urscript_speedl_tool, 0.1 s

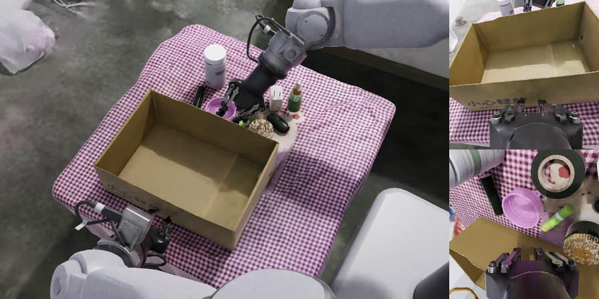R -17 827 541, -62 68 -40, 78 48 -40, 22. L -120 827 346, 19 73 65, 88 17 -44, 23. Camera 869, 0 86 51, 100 0 0

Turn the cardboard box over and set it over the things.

speedl(in_tool([-0.012, -0.005, 0.015, 0.00, 0.00, 0.00]), a=5) # right
rq_move(191) # right
speedl(in_tool([0.010, 0.000, 0.014, 0.00, 0.00, 0.00]), a=5) # left
rq_move(190) # left
